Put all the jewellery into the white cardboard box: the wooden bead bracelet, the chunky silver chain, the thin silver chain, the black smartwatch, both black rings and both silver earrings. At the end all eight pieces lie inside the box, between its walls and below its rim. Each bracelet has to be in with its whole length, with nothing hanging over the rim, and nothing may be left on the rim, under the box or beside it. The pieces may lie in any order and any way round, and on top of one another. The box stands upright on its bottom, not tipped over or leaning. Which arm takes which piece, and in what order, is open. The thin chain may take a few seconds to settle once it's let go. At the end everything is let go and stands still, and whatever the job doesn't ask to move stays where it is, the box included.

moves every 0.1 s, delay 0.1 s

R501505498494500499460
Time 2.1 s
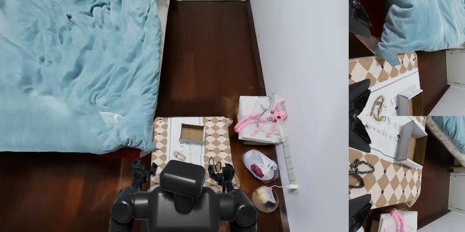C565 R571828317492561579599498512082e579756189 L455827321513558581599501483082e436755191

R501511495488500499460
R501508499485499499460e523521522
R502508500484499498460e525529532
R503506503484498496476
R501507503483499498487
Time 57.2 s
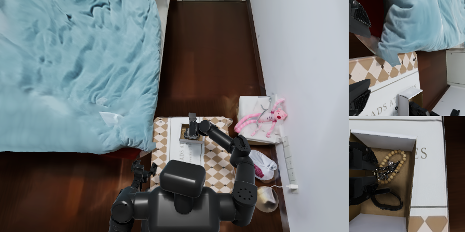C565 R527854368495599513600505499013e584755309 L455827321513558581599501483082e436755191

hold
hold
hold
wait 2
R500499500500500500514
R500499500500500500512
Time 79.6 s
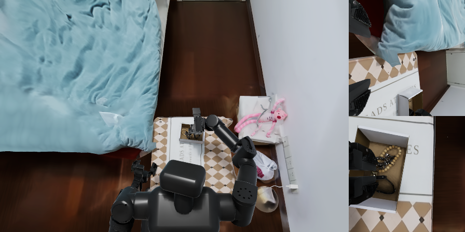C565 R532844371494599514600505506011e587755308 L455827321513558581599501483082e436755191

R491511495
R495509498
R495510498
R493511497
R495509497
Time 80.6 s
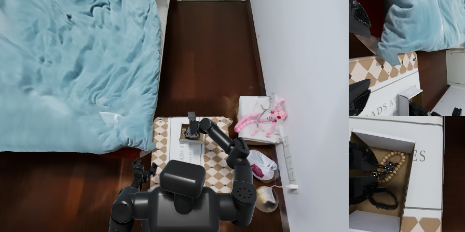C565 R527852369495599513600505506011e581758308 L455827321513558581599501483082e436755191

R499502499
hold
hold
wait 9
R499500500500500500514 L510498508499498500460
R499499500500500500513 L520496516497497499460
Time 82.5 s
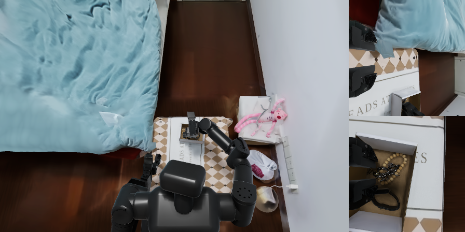C565 R527848368495599512600504506023e582758308 L468826332505566575600499495026e442772207

R502469502 L524495535495493498500e525534552
R504472502 L521496534495494498500
R510471499 L519497534496494498500
R517469496 L515500534495493498500
R514479497 L510500524497496499500
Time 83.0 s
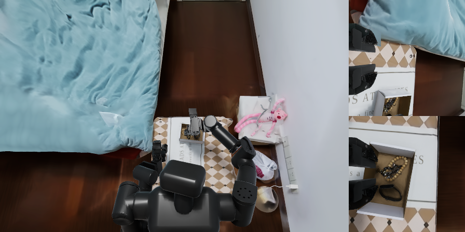C565 R531833367495599512600504506023e590755307 L477827347497574567600496508025e454785230

R516485493 L506500526497496499500
R525486488e531490492 L505505528494493499500e497507547
R534487488e537486489 L505504537494492498500
R533489487 L503505538494492499500
R531491485 L503507537494492499500
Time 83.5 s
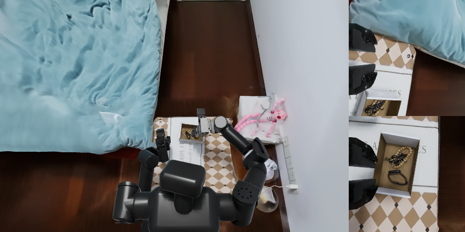C565 R543826362495599513600505506023e604751302 L479829361491580559598496520025e455788252

R532492485 L503508536494493498500
R532492486 L502511535494493498500
R532492485e529484483 L500512534494493499500
R533492485e528481482 L498514533494493499500
R534491486 L497515532495493499500
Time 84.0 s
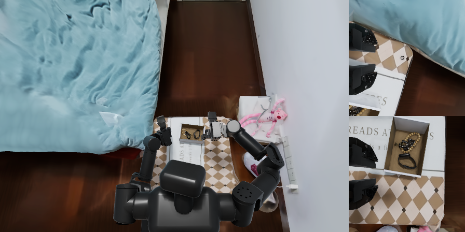C565 R559823354494599512600505506023e618746293 L479836377486587548594497533025e455785274

R532491485 L495517531495493499500
R532492485 L495518530494494499500
R520495491 L494517527495494499500e495481537
R507498498 L494514523497495499500
L493513518497497500500
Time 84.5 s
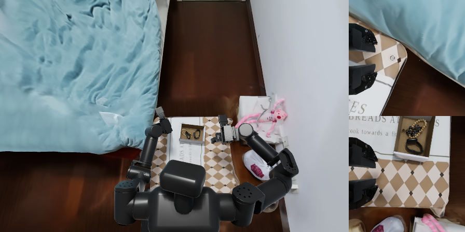C565 R571820349495599512600504506023e626740286 L476846390483591538590498544025e455777291

L496506510
L498504509499499500500e492490514
L498507509499498500500e491489515
L494507509
L498504507499499500500
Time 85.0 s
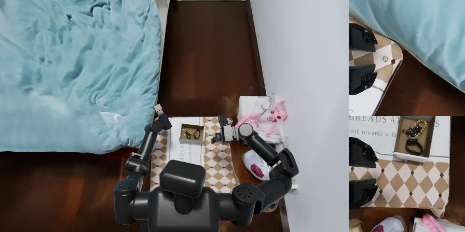C565 R571820349495599513600505506023e626740286 L474850395482592535588499547025e453772299

L498504506
L498503507e496490512
L498503507499499500500e494489512
Re501495501 L496504506
Re502494502 L498502505
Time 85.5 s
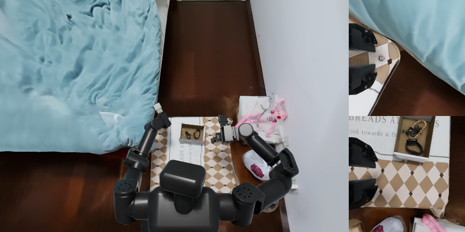C565 R570820349494599512600505506023e626740286 L473852397482593533587500548025e452768303

R502499500
hold
hold
hold
hold
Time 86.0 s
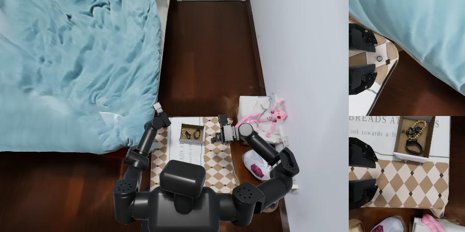C565 R571820349495599513600504506023e627739287 L473853398482593533587500548025e452767304

hold
hold
hold
L499506502
L498511504
L497512504
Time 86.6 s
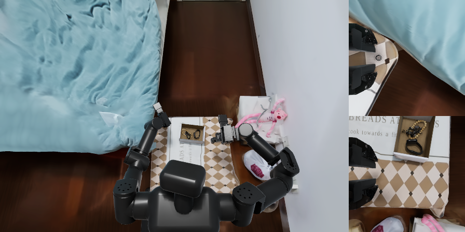C565 R571820349495599513600505506023e627739287 L472855399482593533588500548025e453766305

L498509504
L498507503
L498506503
L499504502
L499503501
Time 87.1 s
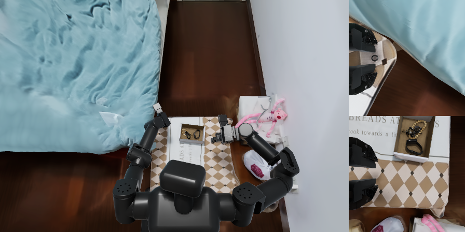C565 R571820349495599513600505506023e627739287 L472859400482593533588500548025e456762309

L499504501e500493506
L499505501e500493506
L496503502
L497502500
L499502498
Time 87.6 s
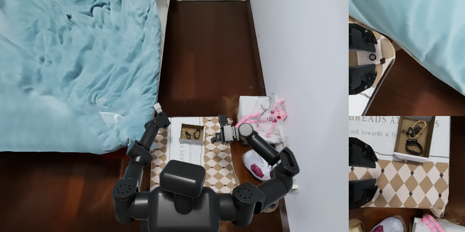C565 R571820349495599513600505506023e627739287 L472860401482593533588500548025e457760310

L499502498
L499502498
L499502498
L499502498
L499502498
L500502498
L500502498
L499502498
L499502498
L500502498
L500502498
L499500498500500500485
L499499498500500500485
L499499499499500500488
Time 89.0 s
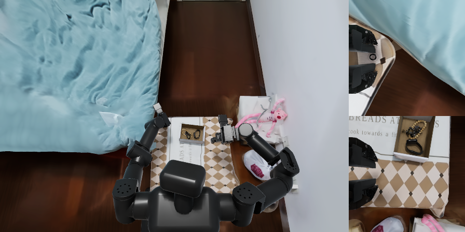C565 R571820349495599513600505506023e627739287 L472859401482592534588499548015e456760310

L499500499499499501495
hold
hold
hold
L498500499500500500507
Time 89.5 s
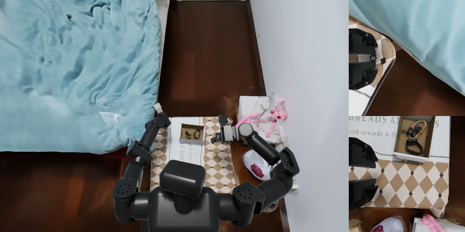C565 R571820349495599513600505506023e627739287 L472859401482593533587500549014e456760310

hold
hold
hold
hold
L504491498
L508481496500500499500
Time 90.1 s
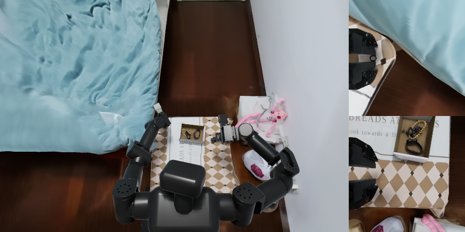C565 R571820349495599513600505506023e627739287 L471859400480593532587501549014e455762309

L524471493500501496500
L533466490499501494500
L541466486499502492500
L542468485499501492500
L539475485498501493500e497503496
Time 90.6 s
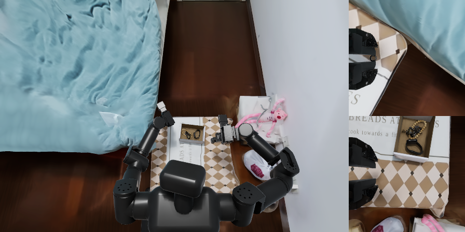C565 R571820349495599513600505506023e627739287 L485844393489595529587496548014e452767304

L537479487498501493500e497500500
L531482489499502495500
L534484489500502495500
L537489486499501494500
L537491485498501494500e504500500
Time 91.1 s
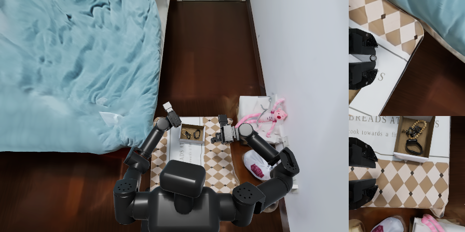C565 R571820349495599513600505506023e627739287 L502837386498597526587489547014e453769302

L536496486498501494500e502498502
L535499487500502495500
L534506487500501495500
L535513486499501495500
L527520488498501496500e506497503
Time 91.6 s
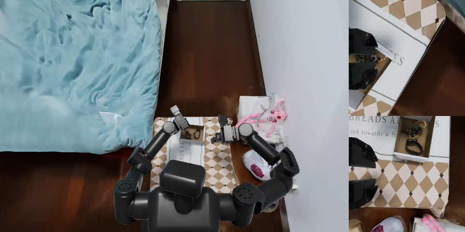C565 R571820349495599513600505506023e627739287 L518840379508597523586482547014e457770301

L520520492499501497500e502495506
L511515497500501499500
L508507499
L509505499
L508506500e500495505
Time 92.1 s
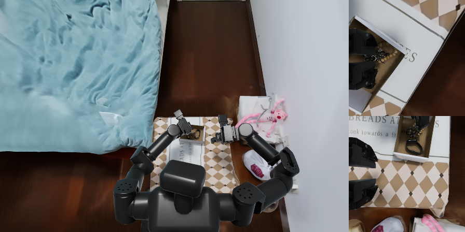C565 R571820349495599513600505506023e627739287 L524848376511597521586481547014e459769302

L507507500e499494506
L504505502
L504504501
L507503500
L507504500
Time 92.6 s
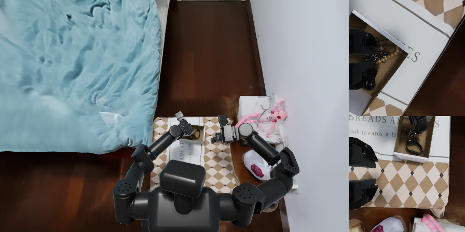C565 R571820349495599513600505506023e627739287 L525852375511597521586481547014e460767303

L506504500e500495505
L505501501e497494506
L502498503
L502497503
L502498502
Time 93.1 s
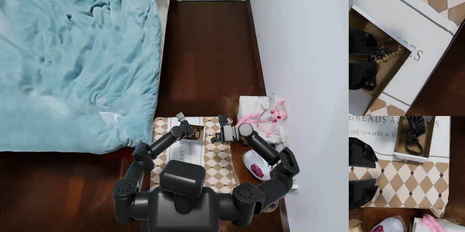C565 R571820349495599513600505506023e627739287 L527854374511597521586481547014e461766305

L502497503
L502498502
L501499501
hold
hold
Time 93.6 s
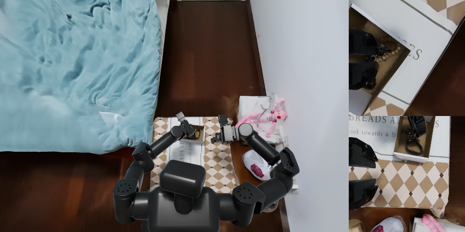C565 R571820349495599513600505506023e627739287 L527853375511597521586480547014e461766305

L501499500500500499514
L501498500500500499510
L500497500500500500507
L500496500
L500484500
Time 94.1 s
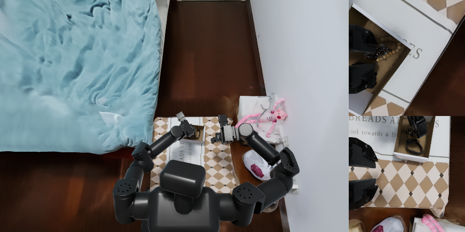C565 R571820349495599513600505506023e627739287 L527852375511597521586480546023e459766305

L499473500e484495506
L499463499e479494507
L496459498
L493459492
L489461488
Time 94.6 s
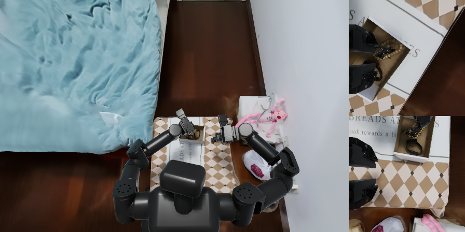C565 R571820349495599513600505506023e627739287 L526835373511597521586480546023e450764306

L483468481
L481472477e464497497
L480474476e463493499
L479473477
L489483486
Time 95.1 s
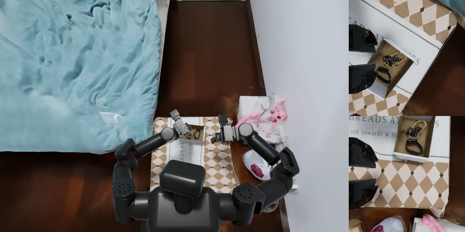C565 R571820349495599513600505506023e627739287 L516820362511597521586480547023e437764305

L497495495
hold
hold
hold
hold
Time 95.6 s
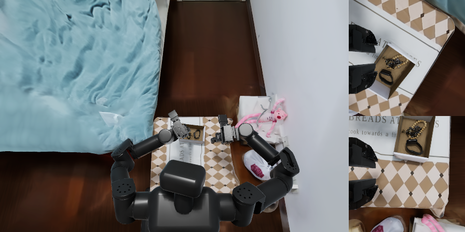C565 R571820349495599513600505506023e627739287 L516818361511597521586480546023e434764304

hold
hold
hold
hold
hold
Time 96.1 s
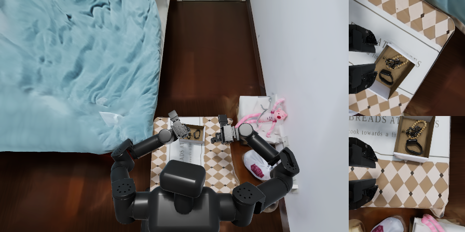C565 R571820349495599513600505506023e627739287 L516818361511597521586480546023e434764304

hold
hold
hold
hold
